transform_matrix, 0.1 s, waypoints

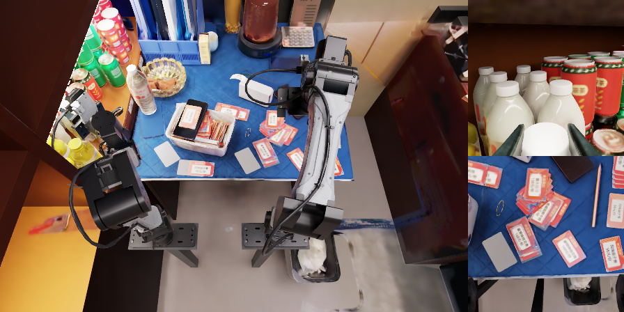R 268 -221 298, 45 0 -89, -2 -100 -1, 98. L 303 426 264, 46 87 17, 89 -46 -1, 30. Camera -174 -39 869, 47 -1 -88, 0 -100 1
right matrix: 0.893 -0.016 0.449 0.268 -0.017 -1.000 -0.001 -0.221 0.449 -0.007 -0.893 0.298; gripper: 0.098
left matrix: -0.070 0.886 0.458 0.303 -0.159 -0.463 0.872 0.426 0.985 -0.012 0.173 0.264; gripper: 0.030

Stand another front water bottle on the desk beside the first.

right matrix: 0.893 -0.015 0.449 0.268 -0.017 -1.000 -0.001 -0.221 0.449 -0.007 -0.893 0.298
left matrix: -0.158 0.881 0.446 0.304 -0.201 -0.471 0.859 0.420 0.967 0.046 0.252 0.301; gripper: 0.000
